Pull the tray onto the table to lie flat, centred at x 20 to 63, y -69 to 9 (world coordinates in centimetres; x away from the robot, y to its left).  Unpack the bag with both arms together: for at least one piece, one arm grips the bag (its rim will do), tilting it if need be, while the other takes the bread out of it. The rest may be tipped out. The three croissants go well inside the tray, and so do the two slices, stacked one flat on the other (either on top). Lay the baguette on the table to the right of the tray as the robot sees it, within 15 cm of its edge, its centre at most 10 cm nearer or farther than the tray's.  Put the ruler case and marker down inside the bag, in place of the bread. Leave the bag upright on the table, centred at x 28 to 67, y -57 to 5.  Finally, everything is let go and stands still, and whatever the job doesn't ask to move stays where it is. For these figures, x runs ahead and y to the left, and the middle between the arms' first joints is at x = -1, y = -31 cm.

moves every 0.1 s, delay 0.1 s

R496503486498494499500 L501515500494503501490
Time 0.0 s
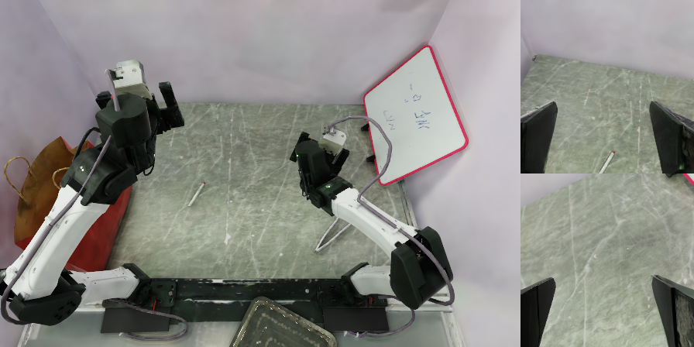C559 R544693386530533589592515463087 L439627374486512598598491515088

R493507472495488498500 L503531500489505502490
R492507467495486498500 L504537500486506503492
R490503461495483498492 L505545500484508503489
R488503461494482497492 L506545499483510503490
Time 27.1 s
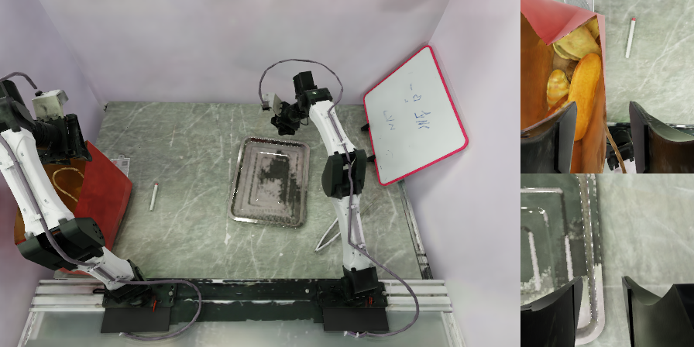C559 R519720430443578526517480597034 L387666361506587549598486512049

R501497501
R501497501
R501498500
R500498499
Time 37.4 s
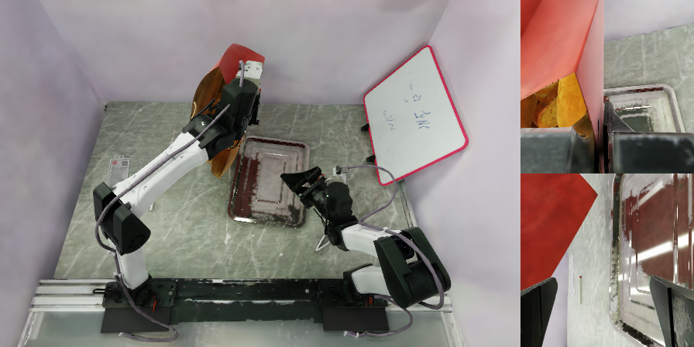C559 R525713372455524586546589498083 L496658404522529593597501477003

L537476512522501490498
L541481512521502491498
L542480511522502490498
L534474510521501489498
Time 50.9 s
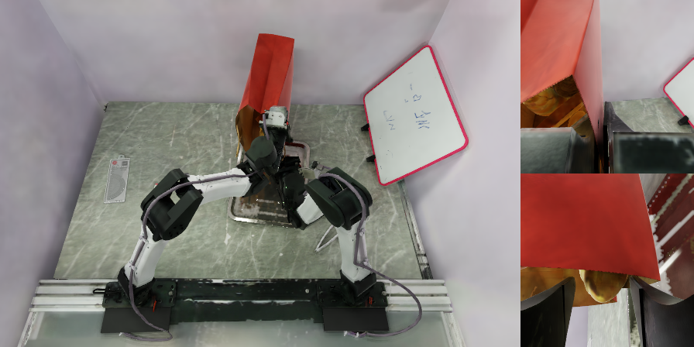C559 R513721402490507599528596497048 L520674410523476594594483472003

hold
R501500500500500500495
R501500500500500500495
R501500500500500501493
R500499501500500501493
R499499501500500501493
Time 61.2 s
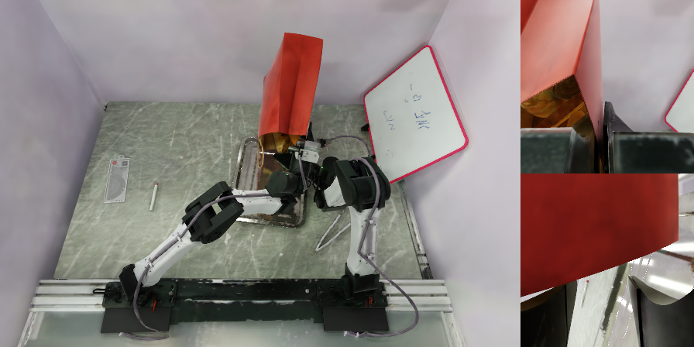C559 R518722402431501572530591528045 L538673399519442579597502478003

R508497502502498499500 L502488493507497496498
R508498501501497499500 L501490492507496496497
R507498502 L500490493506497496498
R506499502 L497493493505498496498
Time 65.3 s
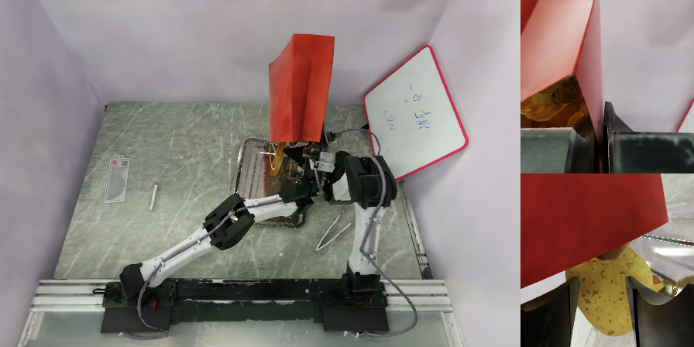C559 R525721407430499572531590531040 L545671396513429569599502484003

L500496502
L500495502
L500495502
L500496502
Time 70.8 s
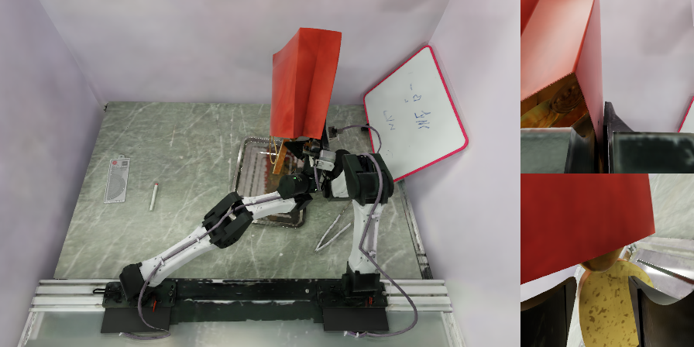C559 R527718413434491575535585541046 L545668397517425564598505481003

R501493499504500500500 L499498500
R500493499504500500500 L499498500
R499493498504500500500 L499498500
R500493499504500500500 L499498501
R500493499504500500500 L499498500
R500493499504500501500 L499498500
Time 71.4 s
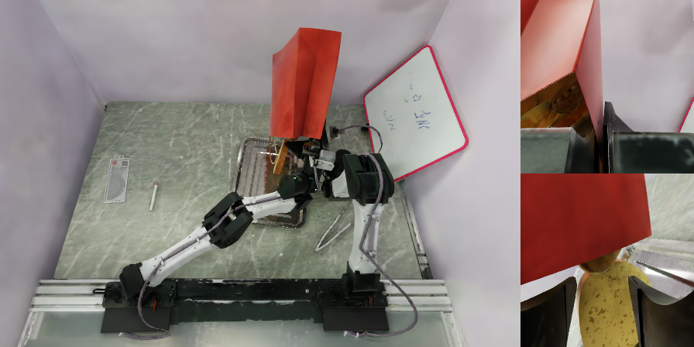C559 R528718413435491575535584541046 L545667397516425564598505481003

R500493499504500501500
R500493499503500501500
R500493499504500501500
R507493493500499500500 L499499501498500500498
R515492488497498499500 L498498502497500499497
R521491483493497499500 L496497502496501499498
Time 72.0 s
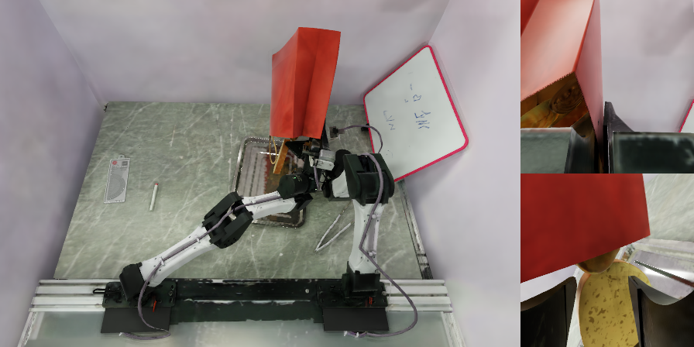C559 R529718413435491575535584540046 L545667397515425565598504481003

R524490479490496499500 L496497503495501499498
R513492478490499499500 L493497506491502498498
R502503477487502500500 L491496508488502496498
R493515476484504500500 L489499511485503496498
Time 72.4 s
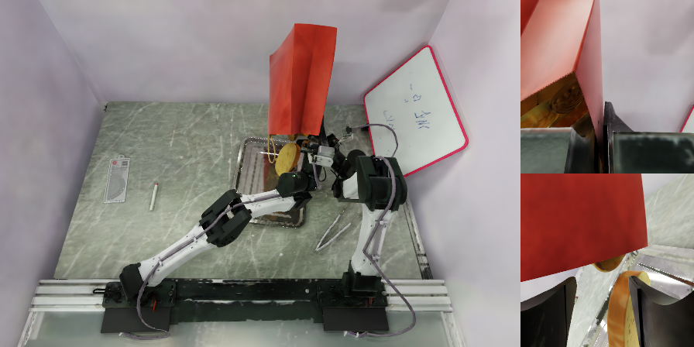C559 R537710407436489576537583543046 L542664398514430570598501481003

R492520479483507500500 L488499513483502495498
R487519484485509500500 L488502514483502495498
R483517487487511500500 L488506516483502496498
R482518490489511499500 L490512516483502497498
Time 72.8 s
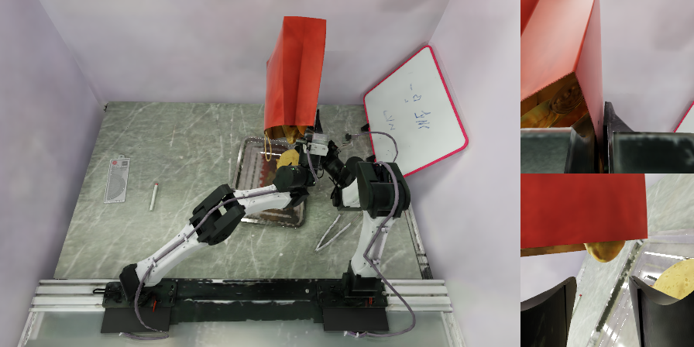C559 R533710402440492580538584538046 L538660400511438577598494481003

R484518491490511499500 L492516516484502498498
R489515493491511498500 L494517514486502498498
R496511496493509498500 L498517510490502499498
R497508497494508498500 L499516509491502500498
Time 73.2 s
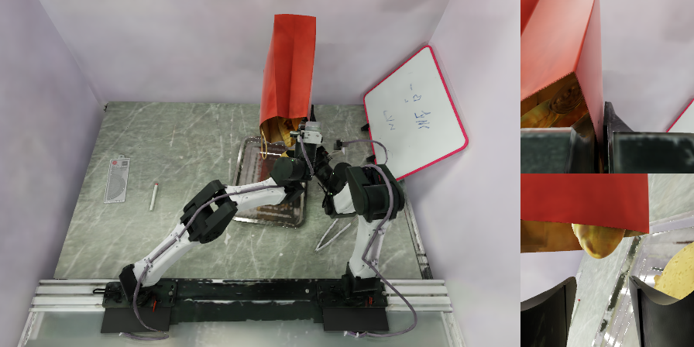C559 R527713399446495584541585532046 L535660403510447584598489481003

R497510496495507498500 L499515508492502500498
R495512494494506498500 L497514508492501500498
R492511492495505498500 L495511508492501499498
R492508493496505498500 L494509508493501498498
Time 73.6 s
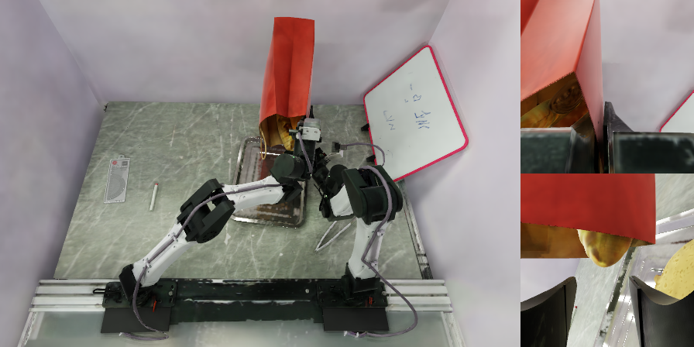C559 R526714399450496587544585529046 L535661404511452587597488481003

R495506494496505498500 L495509507494501498498
R497505495497504499500 L497510506495500499498
R500503496497503499500 L498512505496500500498
R501503496497502499500 L499513504497500500498
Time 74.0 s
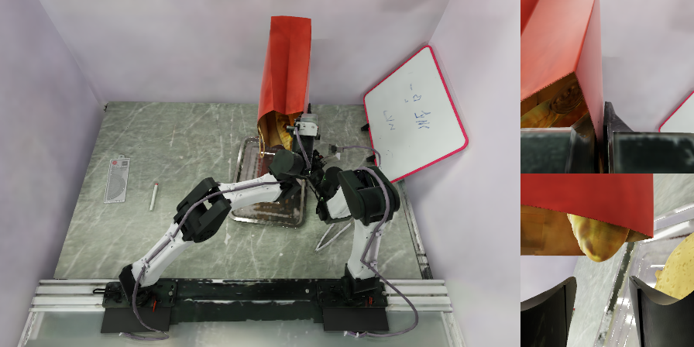C559 R525715399453497588545585527046 L534661405510454588597486481003

R500503495497501499500 L499512503
R499503495 L499511503
R499503496 L499509503
R498505498497500499500 L499506503
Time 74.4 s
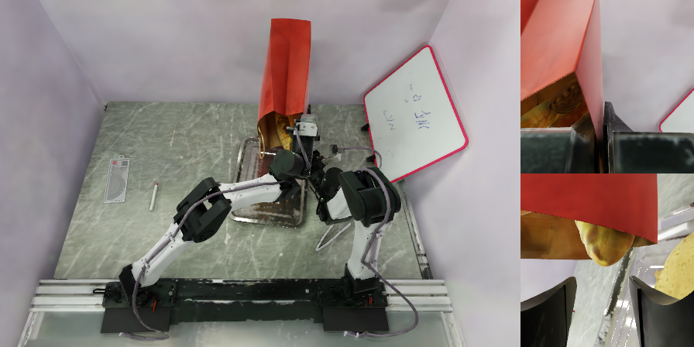C559 R525713398454496588545585527046 L534663405511455589597486481003

R499508499496500499500 L499504502
R500510499496500499500 L500503500
R500510499496500499500 L501503500
R500510499496500499500
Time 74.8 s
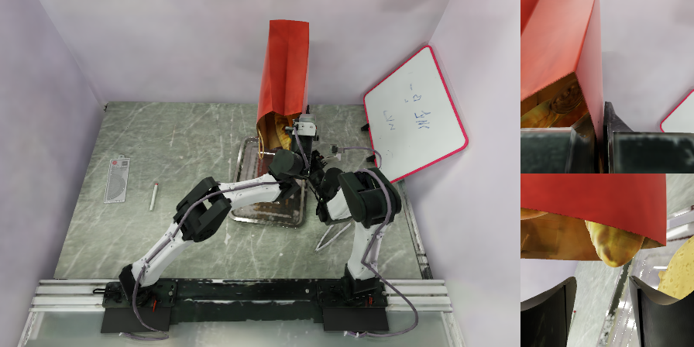C559 R525713398454497589545585527046 L533664406510456589597485482003

R500509500497500499500
R500509500497500499500
R500508500497500499500
R501511504492495498505
R503514507488491497505
R503513511486489497500
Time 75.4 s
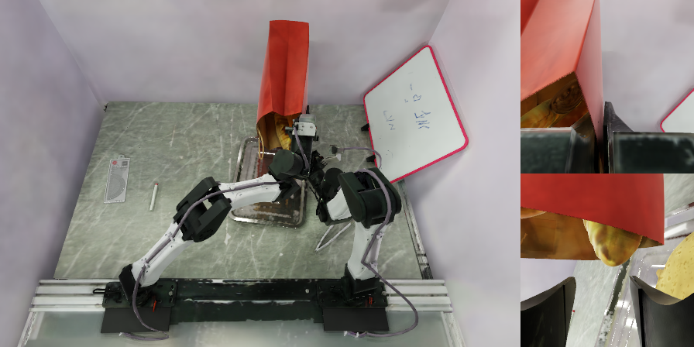C559 R525716397452501588546586524050 L533664406510456589597485482003

R503506515489489498500
R500501511493491499500
R497501507494493499500
R496500506496495500500
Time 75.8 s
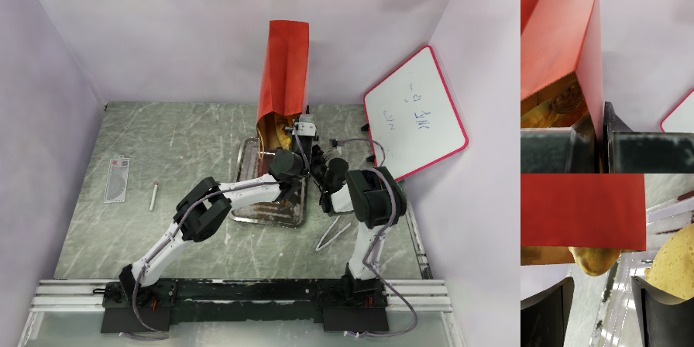C559 R526718401447509584545587520051 L533664406510456589597485482003

R498497509498496500500
R499492512
R499493513
R500495512
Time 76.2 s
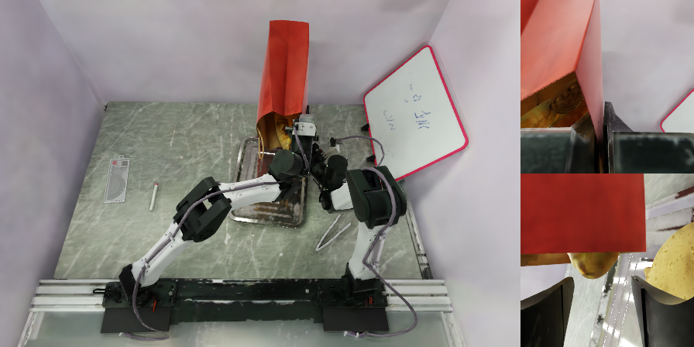C559 R525717402445509583545587520051 L533664406510456589597485482003

R501497510
R502500507
R502501506
R502501505
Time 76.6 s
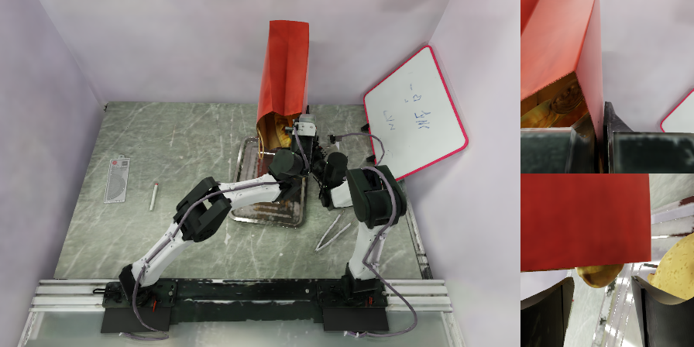C559 R525716403445509583545587520051 L533664406510456589597485482003

R501500505
R501500505
R501501505
R501502503
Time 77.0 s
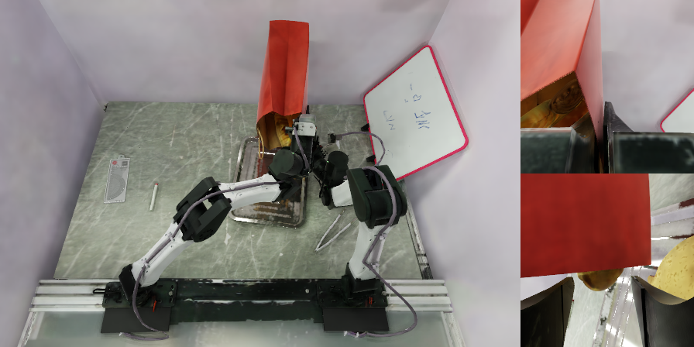C559 R525715405445509583545587521051 L533664406510456589597485482003

R500504501
R499505499
R499504500
R500503500
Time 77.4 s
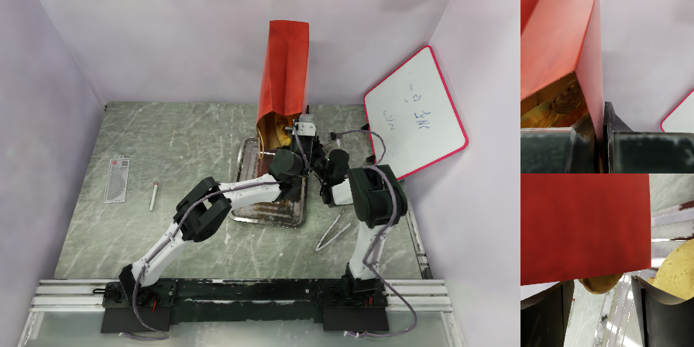C559 R525716405444510582544587520051 L533664406510456589597485482003

hold
hold
hold
hold
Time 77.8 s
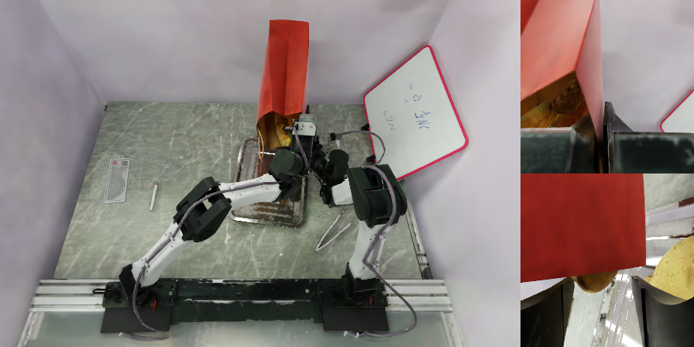C559 R525717405444510582545587519051 L533663406510455589597485482003

R498496500
R497494499
R497493501
R498493503
R498491505
R498491506
R498493504
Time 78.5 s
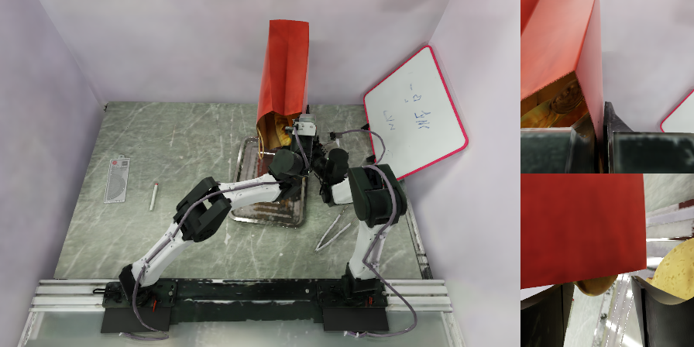C559 R525716406444510582545587520051 L533663406510455589597485482003

R499494502
R499496500
R498496500
R498496500
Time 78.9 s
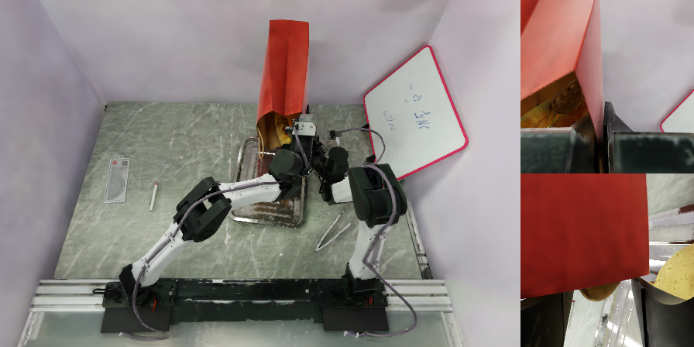C559 R525716406444510582545587519051 L533663406510456589597485482003

R498495500
R499495500
R500495500
R500495500
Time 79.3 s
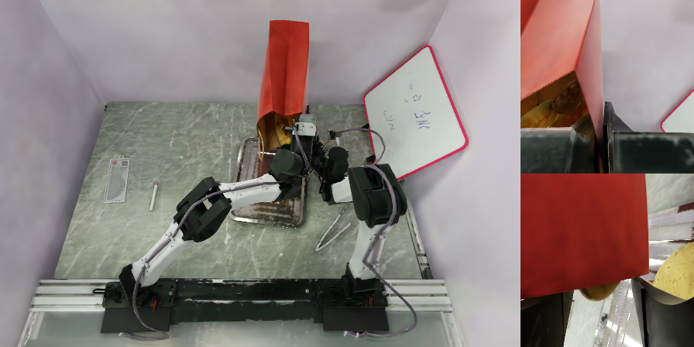C559 R525716406444511582545587519051 L533664406510456589597485482003

R500494501
R500494501
R500494501
R500495500
R500497500
hold
